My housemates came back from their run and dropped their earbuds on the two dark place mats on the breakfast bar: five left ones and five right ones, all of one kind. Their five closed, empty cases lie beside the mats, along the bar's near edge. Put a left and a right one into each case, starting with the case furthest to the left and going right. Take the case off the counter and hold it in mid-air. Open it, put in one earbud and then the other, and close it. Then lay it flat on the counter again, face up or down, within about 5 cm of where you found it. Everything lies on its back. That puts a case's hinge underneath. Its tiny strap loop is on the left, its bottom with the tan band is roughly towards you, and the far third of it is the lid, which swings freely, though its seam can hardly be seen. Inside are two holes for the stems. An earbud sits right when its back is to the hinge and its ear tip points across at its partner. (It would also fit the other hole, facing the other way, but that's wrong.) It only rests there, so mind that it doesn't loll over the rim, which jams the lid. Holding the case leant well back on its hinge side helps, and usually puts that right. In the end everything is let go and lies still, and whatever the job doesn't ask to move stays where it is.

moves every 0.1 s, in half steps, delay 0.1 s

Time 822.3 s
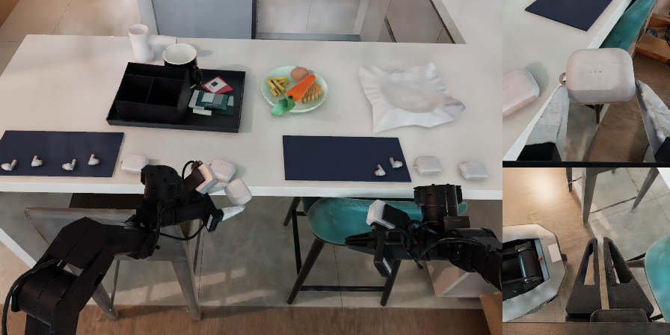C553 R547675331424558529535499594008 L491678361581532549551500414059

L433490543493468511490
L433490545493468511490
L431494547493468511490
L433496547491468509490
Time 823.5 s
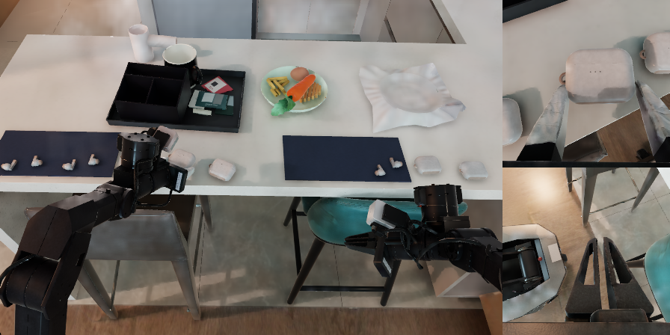C553 R547675331424558529535499594008 L459682385534556575591500458059

L490526523496492502490
L489524519496494500490
L491516513
L493514509
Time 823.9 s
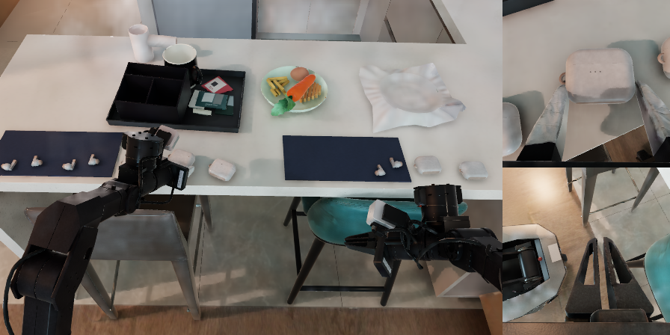C553 R547675331424558529535499594008 L458686389531558575592500462059

L494516504
L494518504
L494520502
L494518500
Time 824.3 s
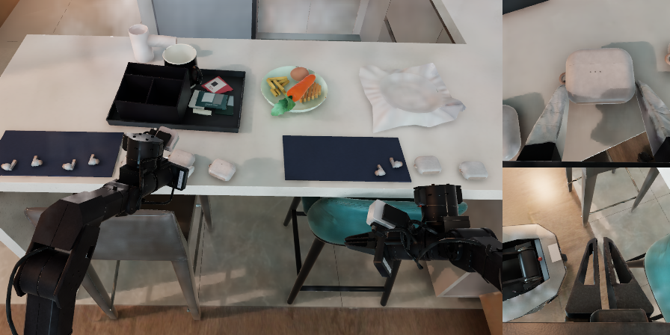C553 R547675331424558529535499594008 L458687389531557576592500462059

L494516500
L496510500
L496506502
L496506500
